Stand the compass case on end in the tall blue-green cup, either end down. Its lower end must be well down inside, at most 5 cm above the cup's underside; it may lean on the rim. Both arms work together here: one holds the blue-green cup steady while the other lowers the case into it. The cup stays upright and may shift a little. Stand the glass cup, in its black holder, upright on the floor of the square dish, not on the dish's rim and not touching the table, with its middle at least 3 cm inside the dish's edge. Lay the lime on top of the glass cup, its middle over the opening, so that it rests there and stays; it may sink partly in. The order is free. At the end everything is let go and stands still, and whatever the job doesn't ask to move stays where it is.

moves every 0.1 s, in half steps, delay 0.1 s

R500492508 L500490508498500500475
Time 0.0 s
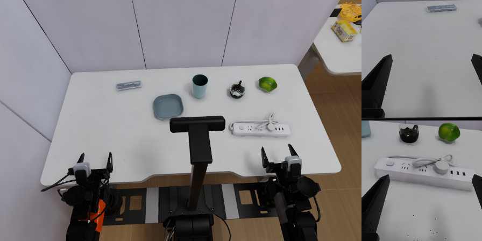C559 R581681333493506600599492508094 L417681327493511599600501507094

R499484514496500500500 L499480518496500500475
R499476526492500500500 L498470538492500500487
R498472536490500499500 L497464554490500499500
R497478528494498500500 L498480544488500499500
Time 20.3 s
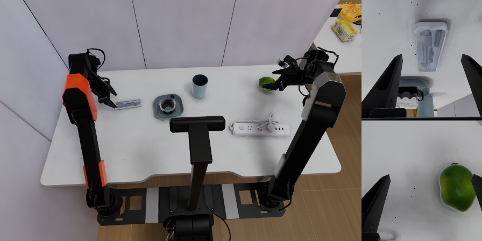C559 R590680413443564551565498576093 L419697396533594506482500598070

R536512510
R536510510498498500500
R530512508
R524512509
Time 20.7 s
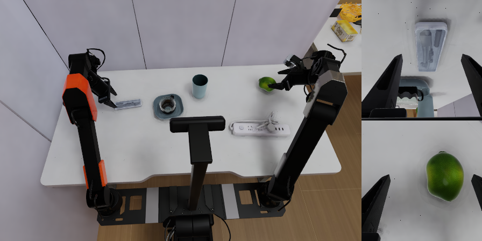C559 R597682414442564550564498576093 L419697396533594506482500598070

R516508505
R514506505
R512506503
R514506505
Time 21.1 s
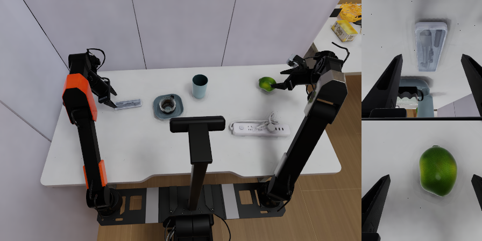C559 R600683415442565550564498577093 L419697396533594506482500598070

R514508505
R512506505500498502500
R506506500
R504504500
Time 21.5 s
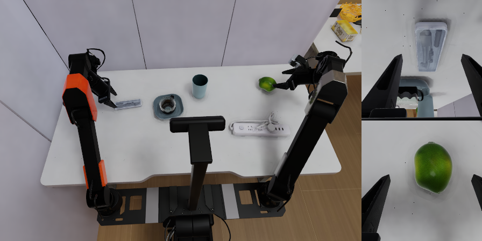C559 R602684416442564550564499577093 L419697396533594506482500598070

hold
hold
R498504500
R498504500
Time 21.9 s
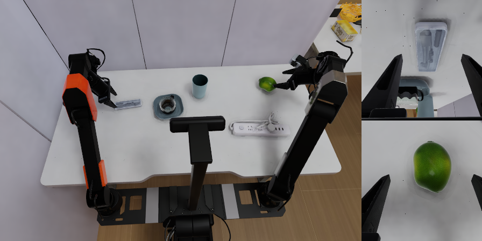C559 R603684416441564550564499577093 L419697396533594506482500598070

hold
R498512504
R498520506
R489536513
R485546517498502500500
R477554521
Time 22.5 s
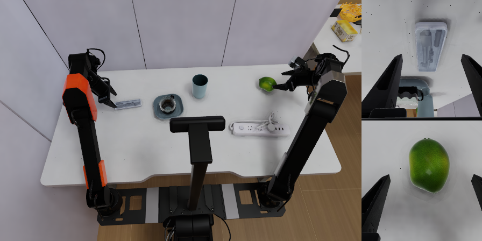C559 R603688418442564551565498576093 L419697396533594506482500598070

R469556522
R469546520
R473536517
R481520511
